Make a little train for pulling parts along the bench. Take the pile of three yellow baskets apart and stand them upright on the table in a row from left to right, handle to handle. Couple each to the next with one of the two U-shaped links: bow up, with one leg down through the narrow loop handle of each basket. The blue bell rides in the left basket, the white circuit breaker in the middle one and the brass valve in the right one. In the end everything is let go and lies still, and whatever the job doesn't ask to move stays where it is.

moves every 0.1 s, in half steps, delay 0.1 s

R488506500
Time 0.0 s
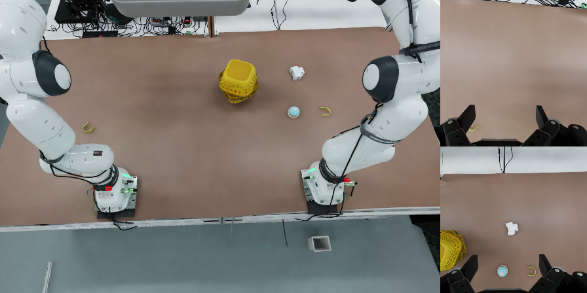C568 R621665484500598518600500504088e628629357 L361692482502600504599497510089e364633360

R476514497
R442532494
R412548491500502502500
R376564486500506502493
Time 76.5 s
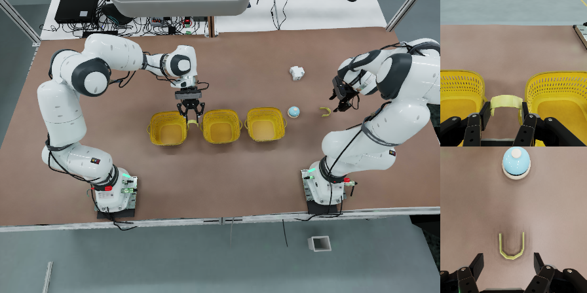C568 R654779425478598497491501600075e636628352 L464767393503571429400500496049e388649378

hold
L496498500
L496500500
L496500500
L496500500
L496500500
L496500500
L496500500
L496500500
L496498500
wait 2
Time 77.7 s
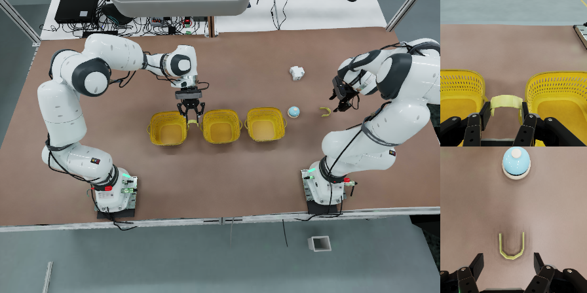C568 R654779425478598497491501600075e636628352 L464767394502571429400499496049e388649378

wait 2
L496498500
L494498500
L492496500
L490496500
L490496500
L492496500
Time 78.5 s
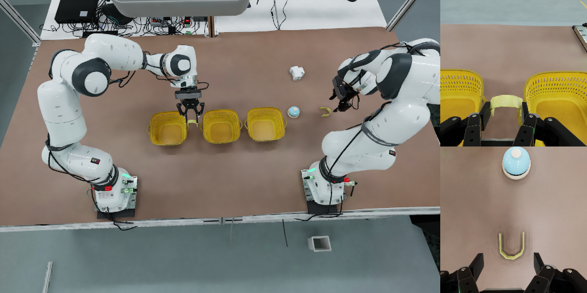C568 R654779425478598497491501600075e636628352 L464767394502570429400499496049e388649378

L494496498
L494496498
L494494498
L494494498
L494494498
L494496498
L494496498
L494498498
L496500498
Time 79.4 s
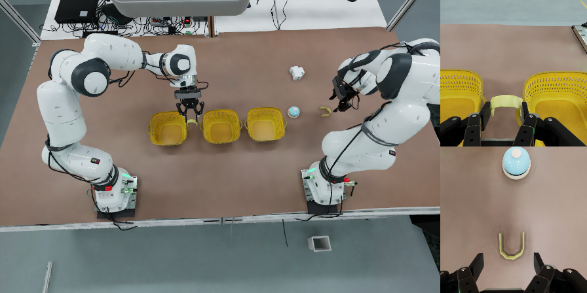C568 R654779425478598497491501600075e636628352 L463766394502571429400499496049e388649377

hold
hold
hold
hold
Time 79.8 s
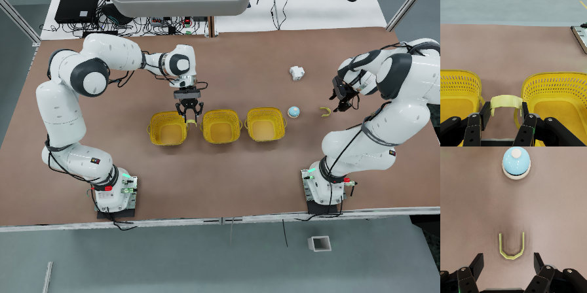C568 R654779425478598497491501600075e636628352 L462766394502571429400498496049e388648377

hold
hold
hold
hold
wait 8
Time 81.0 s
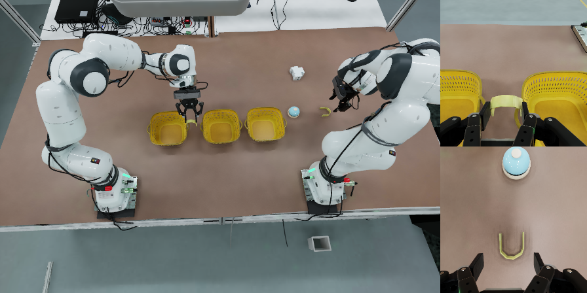C568 R654779425478598497491501600075e636628352 L463766394502571430400499496049e388648377

L504502500
L506502500
L510502498
L512502500
L510504500
L508504500
L508504502
L508504502
L508504500
L508504500
L506504502
L506502502
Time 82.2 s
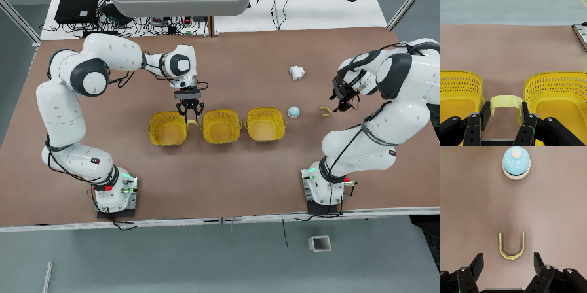C568 R654779425478598497491501600075e636628352 L463767393502571430400500497049e388648377

L506500502
L504498502
hold
hold
